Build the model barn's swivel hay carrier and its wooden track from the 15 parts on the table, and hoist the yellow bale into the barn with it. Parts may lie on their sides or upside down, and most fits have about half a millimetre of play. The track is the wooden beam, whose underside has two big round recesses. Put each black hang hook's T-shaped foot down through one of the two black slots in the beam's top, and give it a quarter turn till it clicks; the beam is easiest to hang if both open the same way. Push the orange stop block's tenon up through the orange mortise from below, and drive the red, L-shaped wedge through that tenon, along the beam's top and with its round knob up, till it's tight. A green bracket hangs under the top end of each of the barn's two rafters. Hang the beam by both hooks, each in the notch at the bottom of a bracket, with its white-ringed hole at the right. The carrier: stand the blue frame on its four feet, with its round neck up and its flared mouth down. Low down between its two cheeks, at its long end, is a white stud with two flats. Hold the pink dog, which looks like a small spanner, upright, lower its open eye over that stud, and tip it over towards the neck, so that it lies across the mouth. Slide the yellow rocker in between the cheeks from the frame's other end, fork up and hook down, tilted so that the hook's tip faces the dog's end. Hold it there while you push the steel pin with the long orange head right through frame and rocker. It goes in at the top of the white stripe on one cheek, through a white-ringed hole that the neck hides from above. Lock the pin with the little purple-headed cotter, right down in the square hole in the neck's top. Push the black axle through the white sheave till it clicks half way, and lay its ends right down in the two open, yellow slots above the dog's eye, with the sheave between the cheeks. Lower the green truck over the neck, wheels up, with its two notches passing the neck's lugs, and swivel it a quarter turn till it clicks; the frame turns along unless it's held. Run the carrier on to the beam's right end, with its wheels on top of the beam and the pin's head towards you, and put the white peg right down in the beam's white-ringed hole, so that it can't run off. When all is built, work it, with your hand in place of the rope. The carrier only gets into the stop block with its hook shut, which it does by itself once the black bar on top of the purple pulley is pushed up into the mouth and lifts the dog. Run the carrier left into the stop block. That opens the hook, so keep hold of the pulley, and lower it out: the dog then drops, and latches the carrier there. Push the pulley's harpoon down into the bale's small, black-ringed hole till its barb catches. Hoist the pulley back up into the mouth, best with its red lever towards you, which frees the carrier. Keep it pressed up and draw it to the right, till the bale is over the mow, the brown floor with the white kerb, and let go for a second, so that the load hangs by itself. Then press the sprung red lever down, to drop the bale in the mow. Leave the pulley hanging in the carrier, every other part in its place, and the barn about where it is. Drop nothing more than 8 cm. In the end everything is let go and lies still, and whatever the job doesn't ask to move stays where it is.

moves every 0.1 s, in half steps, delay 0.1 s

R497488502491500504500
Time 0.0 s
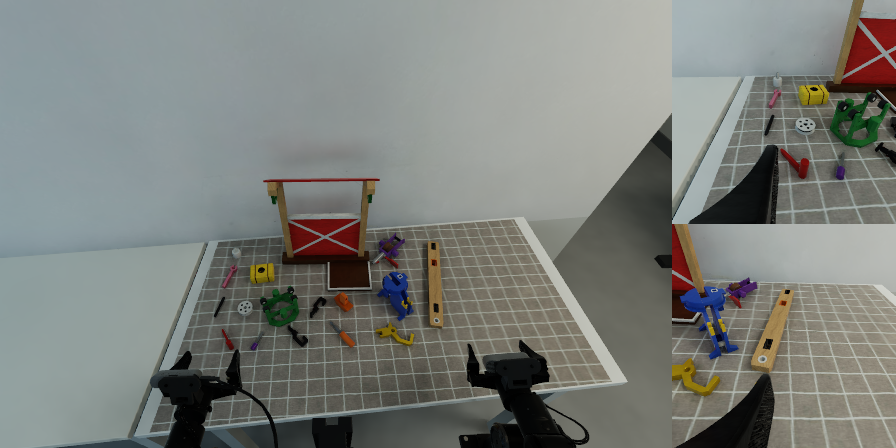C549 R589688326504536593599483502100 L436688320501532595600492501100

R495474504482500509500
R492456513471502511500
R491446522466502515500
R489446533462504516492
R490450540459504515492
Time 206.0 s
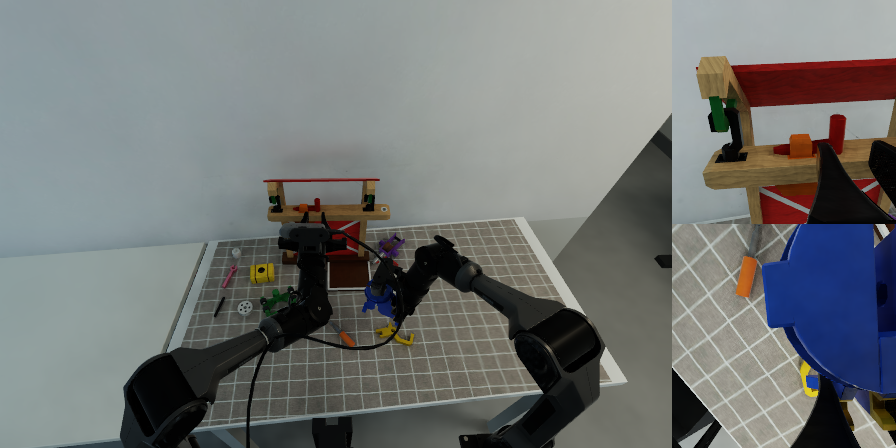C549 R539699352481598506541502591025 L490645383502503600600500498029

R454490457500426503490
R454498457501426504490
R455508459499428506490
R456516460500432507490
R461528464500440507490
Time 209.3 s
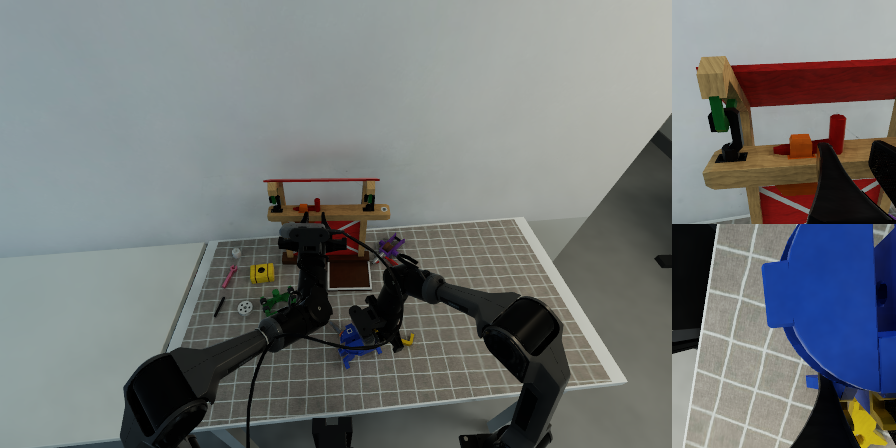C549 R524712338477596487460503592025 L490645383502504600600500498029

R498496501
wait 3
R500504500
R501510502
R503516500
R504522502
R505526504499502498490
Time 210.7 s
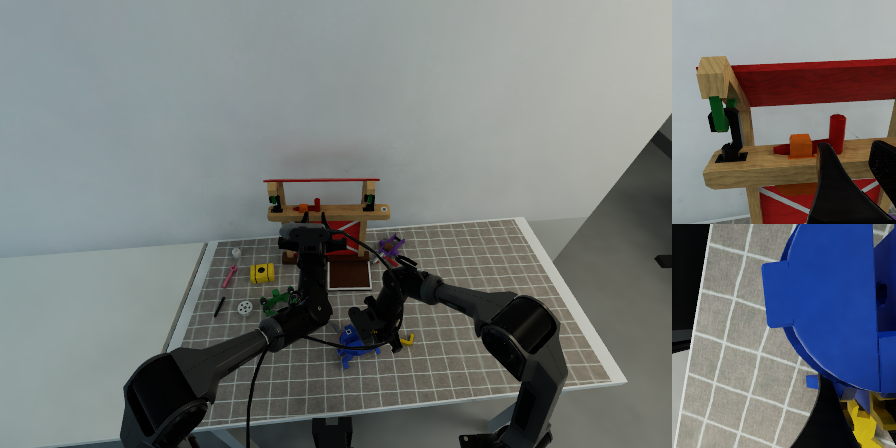C549 R523714338476596488459501591025 L490645383502504600600500498029

R507532500
R507528500
R507522500
R507518500
R507516500
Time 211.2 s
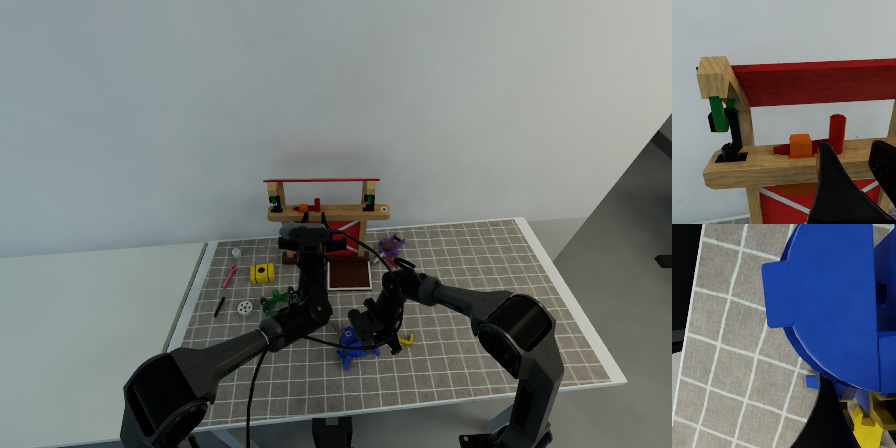C549 R523716338476596488459501591025 L490645383502504600600500498029

R507516500
R507516500
R507516500
R507514500
R504510499
R506510498
R506510498
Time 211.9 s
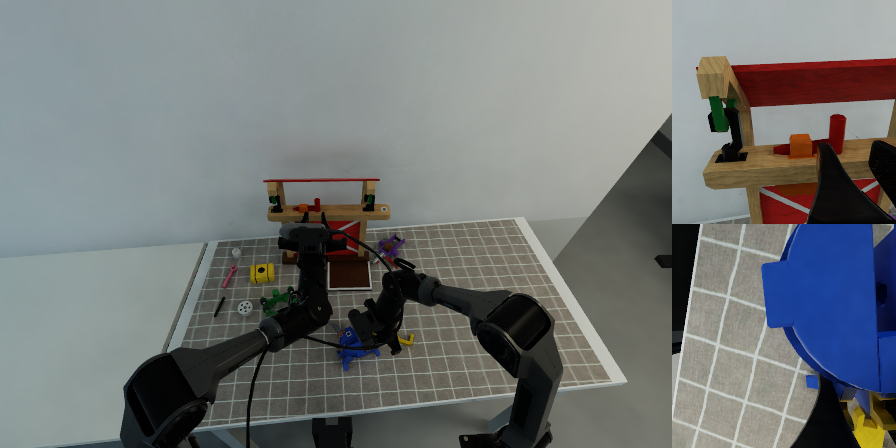C549 R523717338476596487460502592025 L490645383502504600600500498029

R506510498
R506510498
R506510498
R506510498
R506510498
R506508498
R506510498
R508510497
R506510498498500497514
R506510498498500497514
R506510498498500497511
hold
R500496500
R500496500
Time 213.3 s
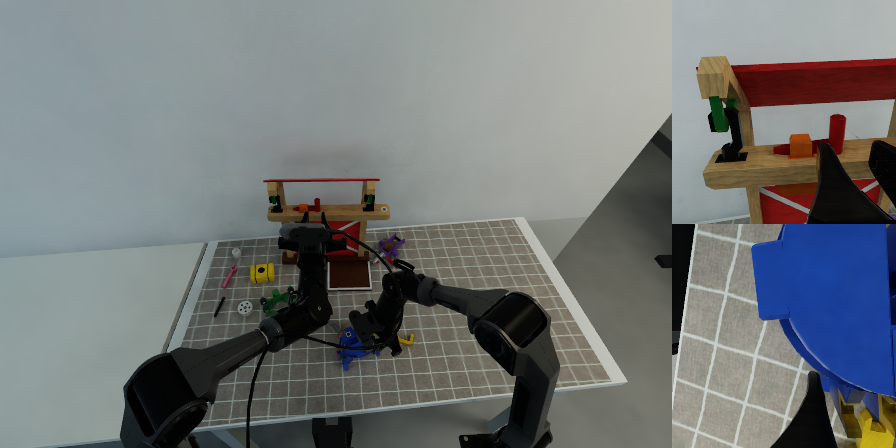C549 R524719338477596486461504592037 L490645383502504600600500498029

R505476504
R510456507
R513444508
R510438510
R506454508
R504468505
R501478504
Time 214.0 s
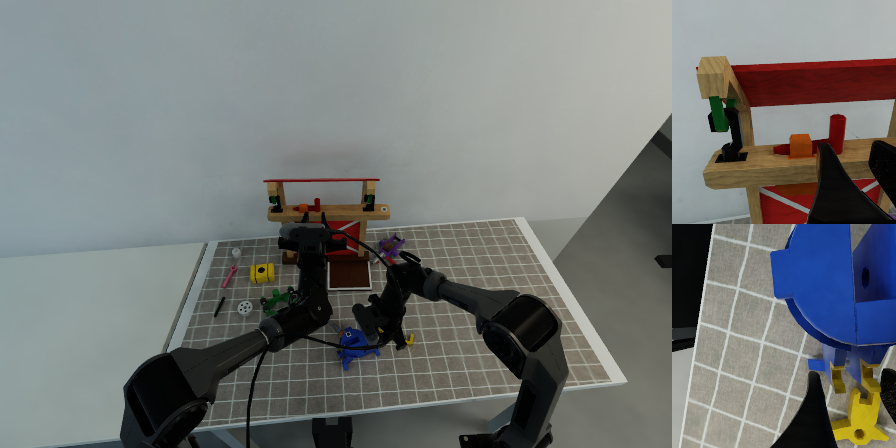C549 R526713339477596485460504592037 L490645383502504600600500498029

R500482503
R498482504
R498482504
R498482504
R498482504
R498482504
R500486503
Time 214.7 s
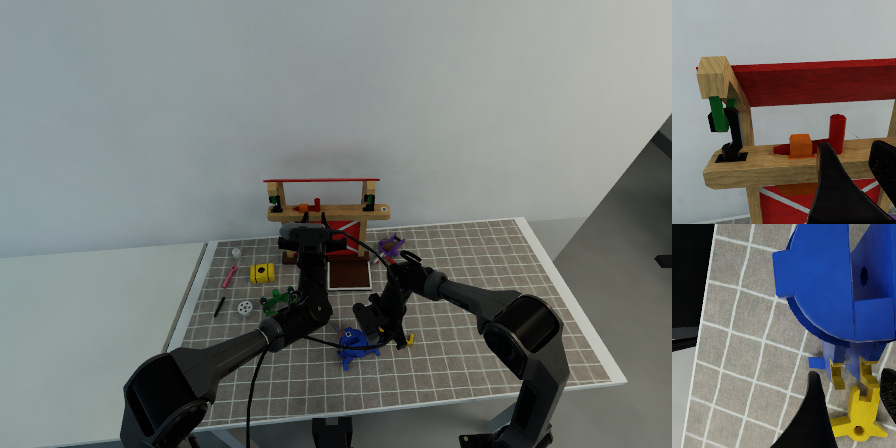C549 R526712339477596486460504592037 L490645383502504600600500498029

R500492503
R500496500
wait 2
L492522499493510510500
L483542497484520519500
L470574497471530529500
